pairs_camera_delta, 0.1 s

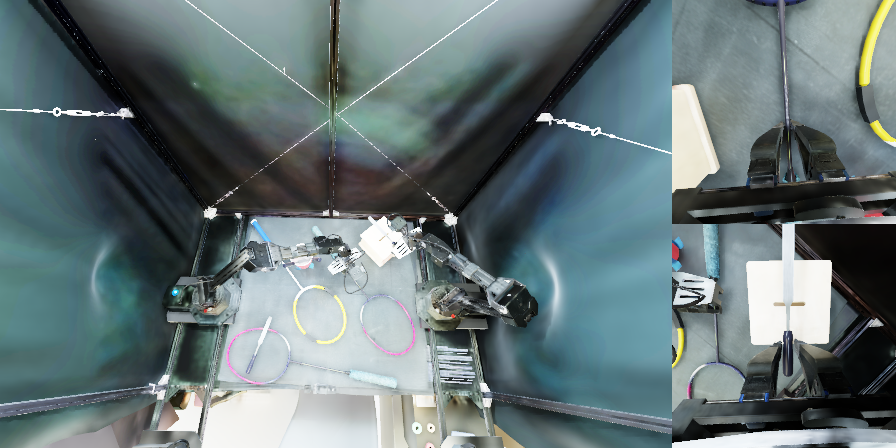R 254 91 1182, -30 12 95, 76 -58 31, 17. L 51 214 1268, 19 63 76, -81 54 -25, 6. Camera 1242, 2 -45 -89

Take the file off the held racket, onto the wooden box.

R: position x=+1 y=+4 z=+26 rotation rx=-3.3 ry=+3.1 rz=+0.1 grip=-17 | L: position x=+0 y=+0 z=+0 rotation rx=+0.0 ry=+0.0 rz=-0.1 grip=-6
